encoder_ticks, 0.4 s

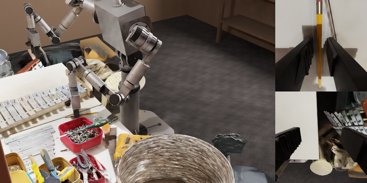R joints 135 -70 -53 -107 12 148 -8, 345 -452 113, 1 0 -100, 0 -100 0, 72. L joints 37 92 -56 -93 -31 115 -53, 338 194 1, 0 0 -100, -28 -96 0, 22. Camera 860 1678 1080, -45 -73 -52, -85 53 0
3582,1257,1444,826,2188,3732,1958,72,2469,3094,1409,988,1697,3358,1447,22

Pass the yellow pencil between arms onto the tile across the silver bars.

3586,1260,1445,830,2188,3733,1957,72,2470,3094,1409,986,1698,3357,1447,19
